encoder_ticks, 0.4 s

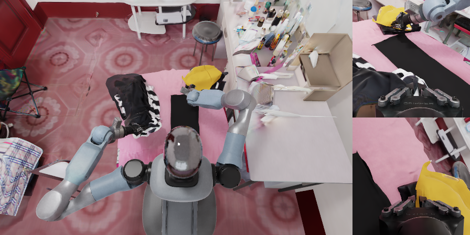R joints -128 -76 70 86 96 -24 28, 714 -57 71, 76 7 -64, 60 -45 66, 9. L joints 154 -27 -126 -137 -83 37 33, 311 209 200, 45 -65 -61, -70 -68 22, 10. Camera -161 13 1259, 45 2 -89, 3 -100 -1
595,1181,2840,3025,3143,1779,2371,9,3802,1740,615,494,1103,2467,2419,10

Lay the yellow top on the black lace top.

596,1181,2840,3027,3143,1774,2373,28,3810,1728,637,481,1118,2443,2412,0
